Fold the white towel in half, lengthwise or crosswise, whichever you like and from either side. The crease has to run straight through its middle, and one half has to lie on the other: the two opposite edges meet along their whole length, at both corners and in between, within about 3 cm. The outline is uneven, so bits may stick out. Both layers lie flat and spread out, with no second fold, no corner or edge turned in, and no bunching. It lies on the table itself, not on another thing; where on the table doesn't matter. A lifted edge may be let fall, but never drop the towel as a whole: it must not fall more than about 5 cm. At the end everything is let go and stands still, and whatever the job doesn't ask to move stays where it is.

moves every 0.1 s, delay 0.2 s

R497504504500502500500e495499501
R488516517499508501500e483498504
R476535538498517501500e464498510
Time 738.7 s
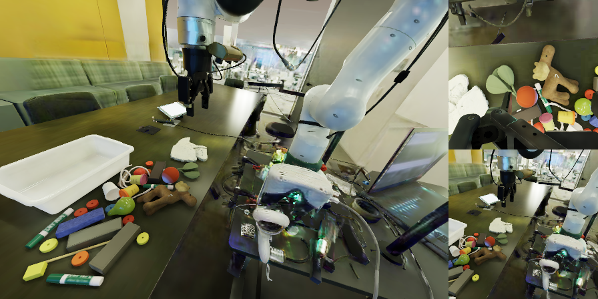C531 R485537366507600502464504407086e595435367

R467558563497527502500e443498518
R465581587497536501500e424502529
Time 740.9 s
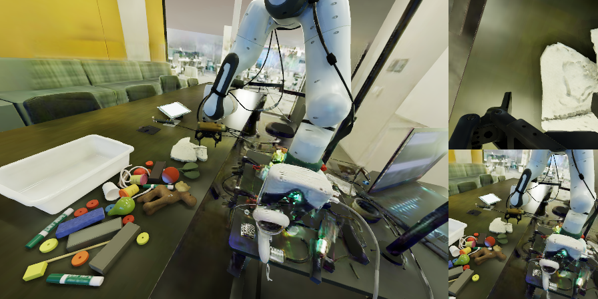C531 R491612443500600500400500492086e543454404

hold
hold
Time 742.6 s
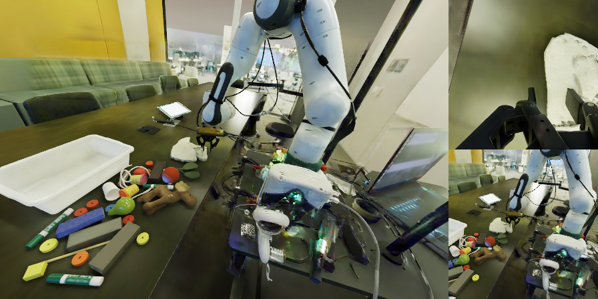C531 R491621447501600499400501494038e539461410

R499520503
R499521502
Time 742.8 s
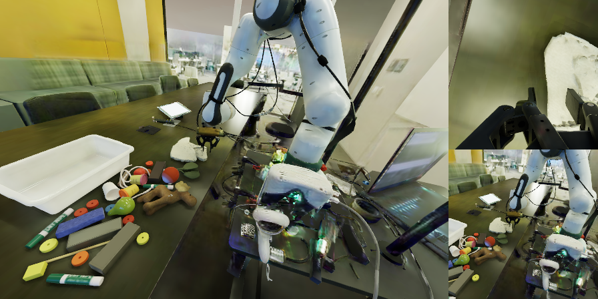C531 R491621447501600499400501494038e538461410

R499519502
R499518502
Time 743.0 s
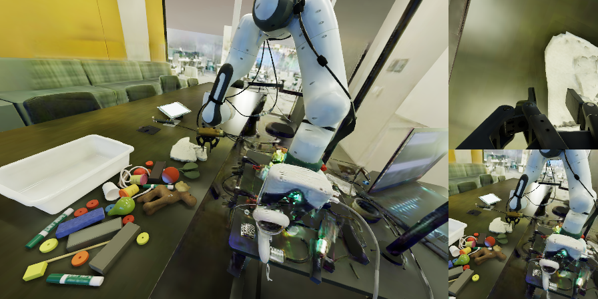C531 R491622447501600500400501494038e538461411

R499516502
R500515502
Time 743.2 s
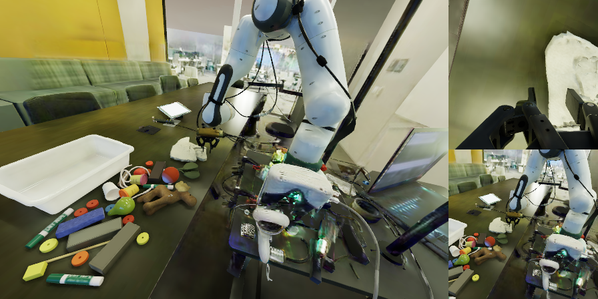C531 R491622447501600500400501494038e538462411

R500515501
R500514501
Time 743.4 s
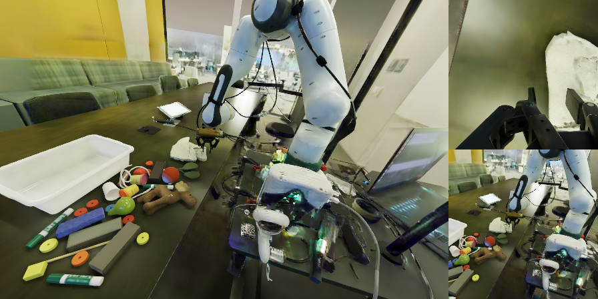C531 R491622447501600500400501494038e538462411

R500514501500497500461
R500514501500497500461
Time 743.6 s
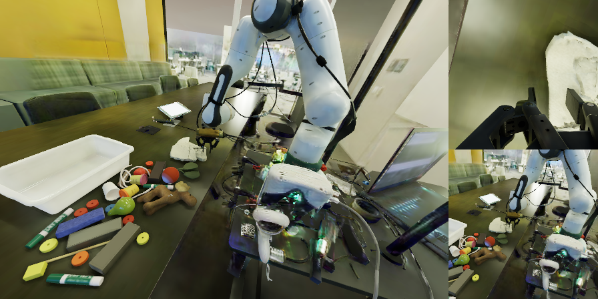C531 R491623447501600500400501494038e538462411

R500514501500497500465
R500511501500498500475
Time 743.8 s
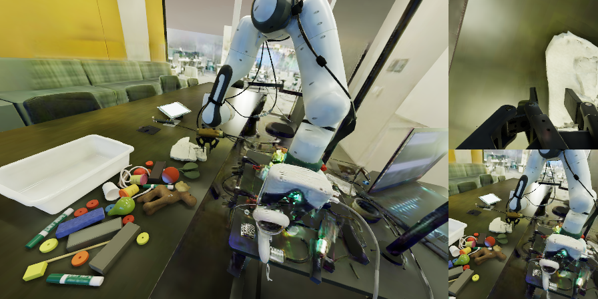C531 R491623447501600500400501494030e537462411

R501508501499499499485
R504508501499499499491
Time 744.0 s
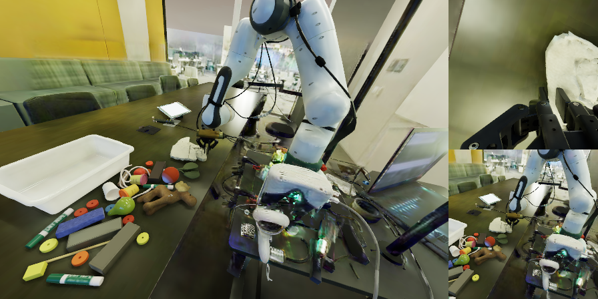C531 R490624447500600500400500492012e537463412

R504507501499499499491
R504507501499500499491
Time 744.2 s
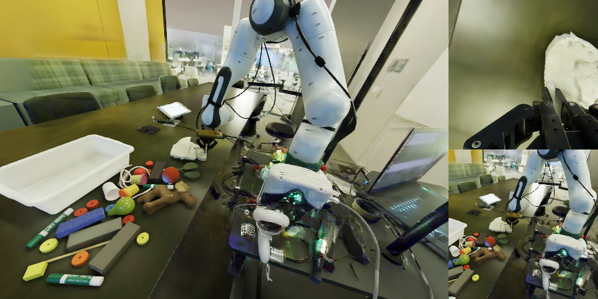C531 R490624447500600500400500492009e537464412

R504507501
R504507501
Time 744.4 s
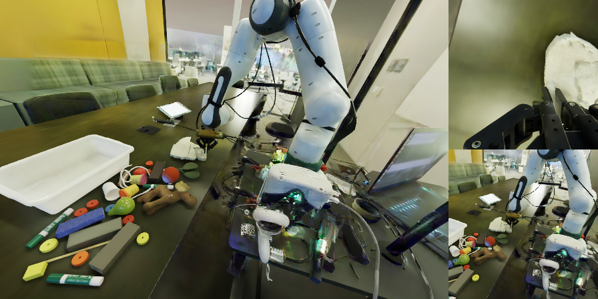C531 R490624447500600500400500492009e537464412

R504507501
R504507501
R504507501
R504507501
R504506501
R504506501
R500500500500500500491
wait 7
R499489500
R498478501500500498491
R492461502500500495491
R488446503500500492491
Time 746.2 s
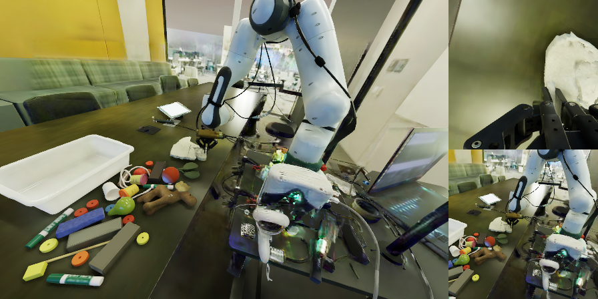C531 R489624448500600500400500492009e537463412

R479435504500501488491
R473430504500501485491
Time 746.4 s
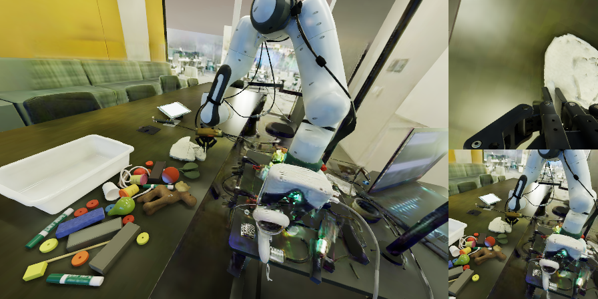C531 R488621448502600499400502491009e537462410

R464436504501502482491
R458445504501502481491
